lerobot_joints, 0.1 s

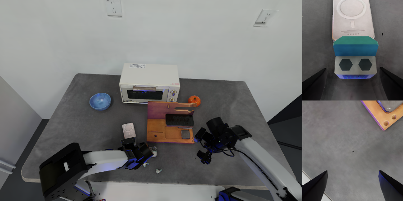R joints 18 68 55 -67 -4 -30, 198 -222 117, 12 13 -98, 77 -64 1, 64. L joints -56 91 37 -18 -42 -64, 252 134 25, 68 18 -71, 26 -97 0, 66. Camera -70 46 812, 64 -1 -77, 2 -100 3
{"right_j1.pos": 18.4, "right_j2.pos": 68.0, "right_j3.pos": 54.9, "right_j4.pos": -66.6, "right_j5.pos": -4.3, "right_j6.pos": -30.3, "right_grip.pos": 73, "left_j1.pos": -56.4, "left_j2.pos": 90.6, "left_j3.pos": 37.4, "left_j4.pos": -18.2, "left_j5.pos": -42.3, "left_j6.pos": -64.1, "left_grip.pos": 75}

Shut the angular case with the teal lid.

{"right_j1.pos": 18.4, "right_j2.pos": 68.0, "right_j3.pos": 54.9, "right_j4.pos": -66.6, "right_j5.pos": -4.3, "right_j6.pos": -30.3, "right_grip.pos": 73, "left_j1.pos": -55.2, "left_j2.pos": 92.0, "left_j3.pos": 37.1, "left_j4.pos": -15.4, "left_j5.pos": -41.3, "left_j6.pos": -62.1, "left_grip.pos": 76}
